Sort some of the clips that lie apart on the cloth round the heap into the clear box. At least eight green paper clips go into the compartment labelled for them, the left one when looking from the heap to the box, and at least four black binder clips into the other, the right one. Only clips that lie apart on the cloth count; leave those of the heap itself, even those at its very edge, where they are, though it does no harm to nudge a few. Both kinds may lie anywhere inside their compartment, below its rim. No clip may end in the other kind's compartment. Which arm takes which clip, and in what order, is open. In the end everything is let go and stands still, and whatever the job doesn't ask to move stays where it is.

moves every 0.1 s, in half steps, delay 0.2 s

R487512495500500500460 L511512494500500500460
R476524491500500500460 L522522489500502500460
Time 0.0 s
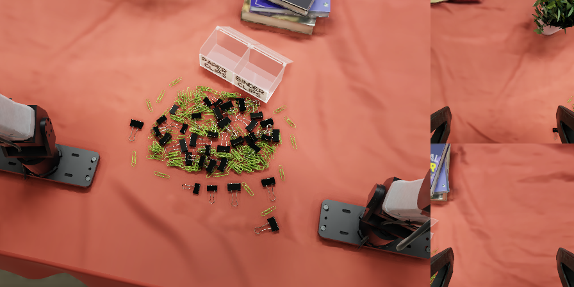C569 R599635355511587548598499478098 L426639393510590543598499480098

R442552477496494499460 L550548476497510505460
R417568464493492497465 L572564463498516509465
R401586453487488497477 L588582450492526512477
R400594451483488495493 L587590448489532517493
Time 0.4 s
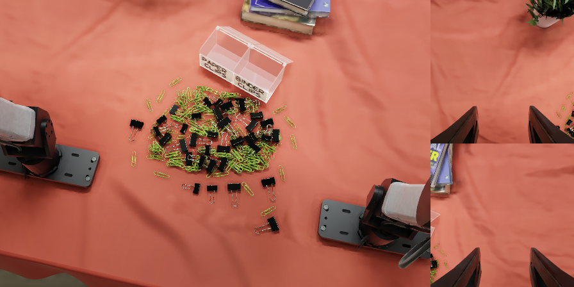C569 R590645352507589544599500485031 L434648389512592539596499472031

R403600452481486496500 L590594449487538517500
R403602454481488496500 L590596451487542517500
R403602456481488496500 L592596453487542515500
R403602456481488498500 L594602452484544513500
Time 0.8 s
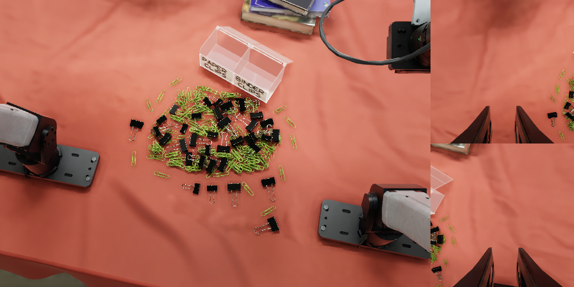C569 R568666343502595531600497504024 L453667379512596526584504445024

R405602456482490500500 L594606452484546511500
R403608456480490502500 L594608448484546509500
R410612459482492502500 L586608452485540507500
R414612460484494501500 L580606453487534505500
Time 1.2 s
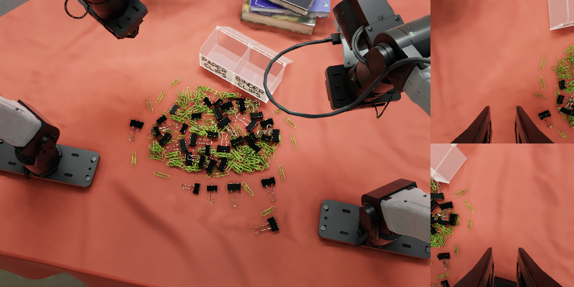C569 R552682337499598521599498517024 L468683372511598515568504427024

R440588467488500502500 L556584462490522502500
R464566475490506502500 L535562470494512499500
R485534487496508503500 L517530484496504499500
R492516491496506503500 L511514492
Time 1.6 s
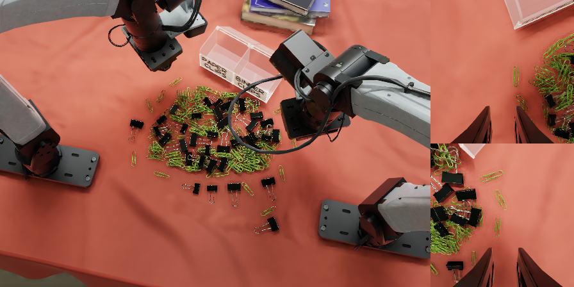C569 R541698332498599515598499522024 L478698366510599509557502418024

R495504495 L507506494
R493502495 L507502494
R495502497 L507502494
R495502497 L507502494
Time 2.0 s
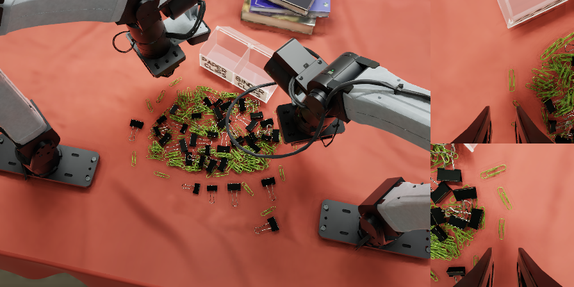C569 R540699332498599514598499519024 L478700366510599508556501417024

R495502497 L507502496
R495502497 L505502497
hold
hold
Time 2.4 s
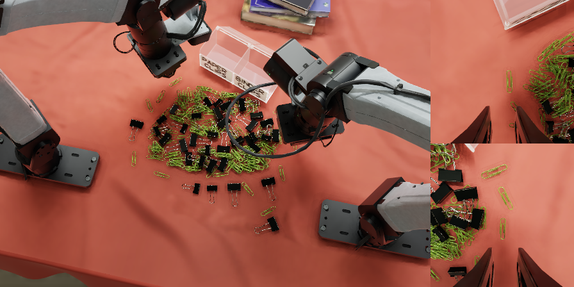C569 R540699331498599514598500519024 L479700365511599508556500417024

hold
hold
L505508503
L509516504502498500500
L515536505500494500500
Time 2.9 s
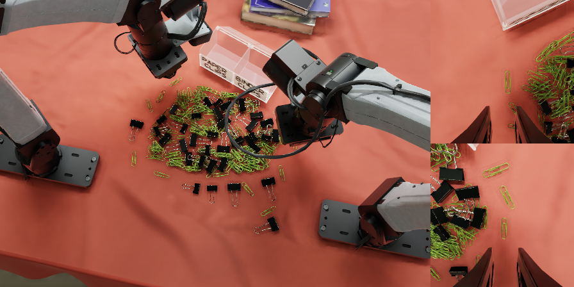C569 R540700331498599514598500519024 L480700365511599508556500417024

L518552507500488502500
L509552504499490504500
L498544500499492504500
L494530501
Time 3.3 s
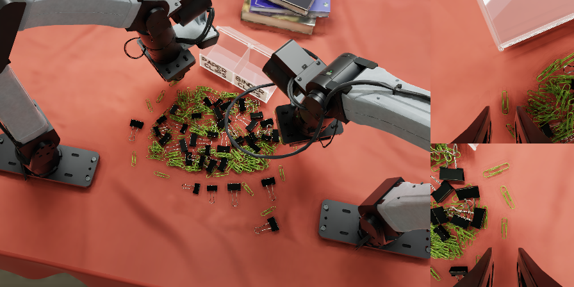C569 R540700331498599514598500519024 L484708366512599508559499419024

L494524501
L494514501
L494508501
L494510501501500504494
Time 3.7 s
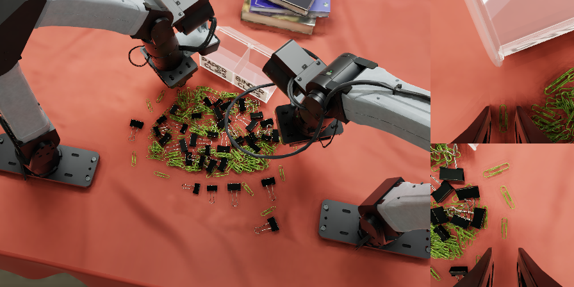C569 R540700331498599514598500519024 L484711366512599508560499420024

L494510501501500504494
L494510499501500504493
L493510497
L495510497498500502493
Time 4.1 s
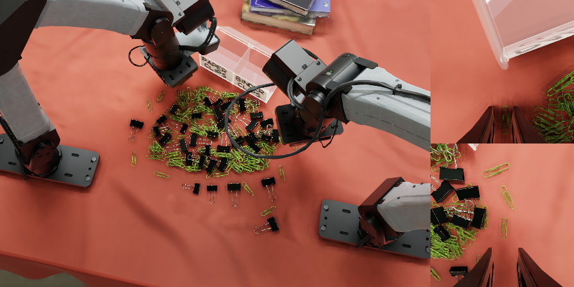C569 R540700331498599514598500519024 L483711367512599509561500420017

L495510495496502503494
L493510495496502503487
L493510493496502503490
L492510491496500503495
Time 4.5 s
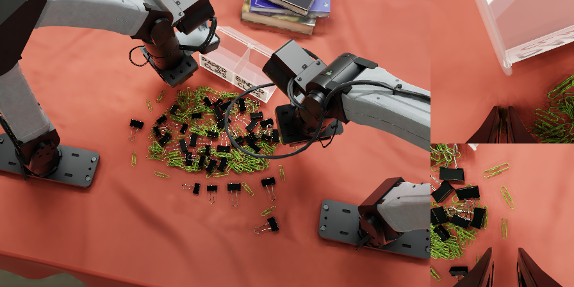C569 R540700331498599514598500519024 L484711368512599510561501421005

L493510493496500503495
L497496496496500503495
L504482501
L511460502
L519436504
L531422510503500493496
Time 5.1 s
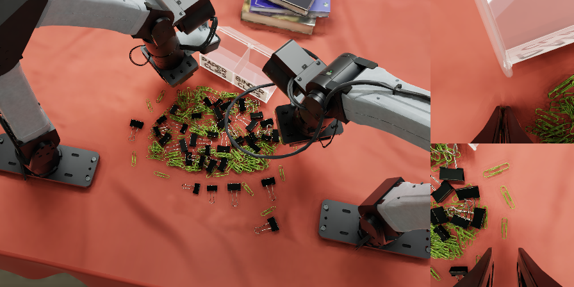C569 R540700331498599514598500519024 L482711366508599507561501420005

L542418516508500488496
L534434516510500488496
L527446515510500488496
L522454516508498488495
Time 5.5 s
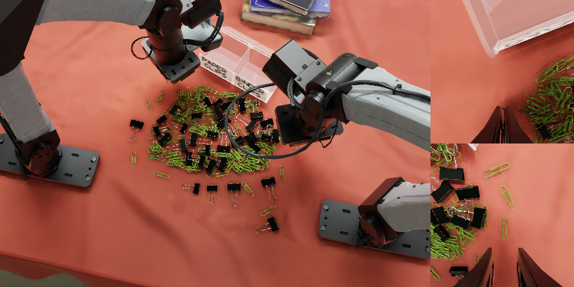C569 R540700331498599514598500519024 L484706365506600505560501420005

L522454518508498488496
L522454518510498488496
L522454518510498488496
L517460515508498488496
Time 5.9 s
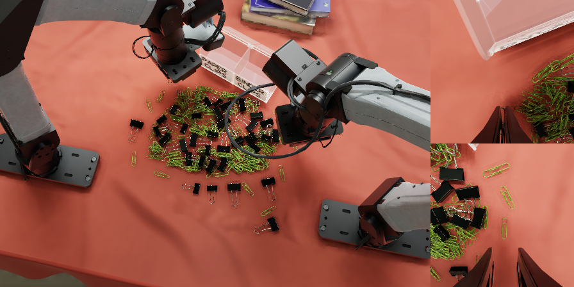C569 R540700331498599514598500519024 L484705365506600505560500420005

L510472510507500493495
L503488505
hold
hold
